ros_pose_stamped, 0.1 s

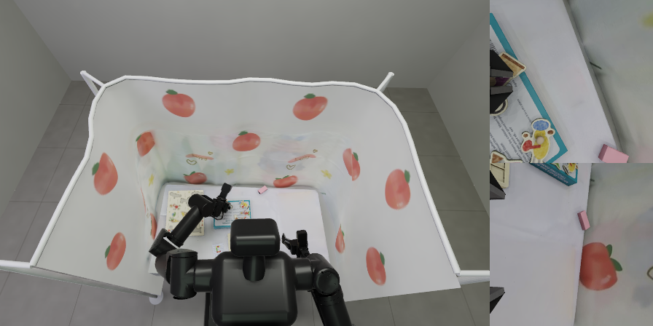R 251 -229 146, 80 12 -59, 14 -99 -1, 86. L 446 123 79, 43 -21 -88, -44 -90 0, 10. Camera -112 40 1499, 51 -2 -86, -1 -100 1
right_pose: {position: {x: 0.2506, y: -0.2292, z: 0.1461}, orientation: {x: -0.890, y: -0.060, z: -0.451, w: 0.038}}
right_gripper: {position: 0.0858}
left_pose: {position: {x: 0.4465, y: 0.1228, z: 0.0786}, orientation: {x: 0.944, y: -0.218, z: 0.241, w: 0.056}}
left_gripper: {position: 0.0096}

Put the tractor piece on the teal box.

right_pose: {position: {x: 0.2506, y: -0.2291, z: 0.1462}, orientation: {x: -0.890, y: -0.061, z: -0.451, w: 0.039}}
right_gripper: {position: 0.0859}
left_pose: {position: {x: 0.4439, y: 0.1043, z: 0.0788}, orientation: {x: 0.936, y: -0.250, z: 0.239, w: 0.064}}
left_gripper: {position: 0.0048}
